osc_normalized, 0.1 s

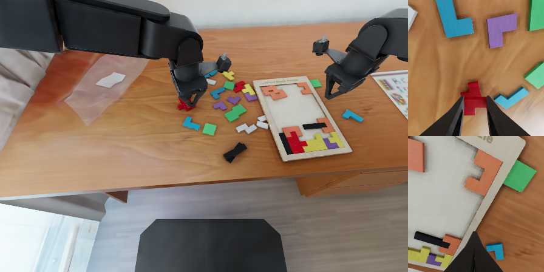R 554 -307 45, 0 0 -100, 54 -84 0, 0. L 549 64 33, 0 0 -100, -94 -35 0, 28. Base. Camera 219 25 409, 50 0 -87, 0 -100 0

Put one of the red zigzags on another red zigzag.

[0.000, 0.000, 0.000, 0.000, 0.000, 0.000, 1.00, -0.007, -0.001, -0.015, 0.000, 0.000, 0.000, 0.66, 0.000, 0.000, 0.000]
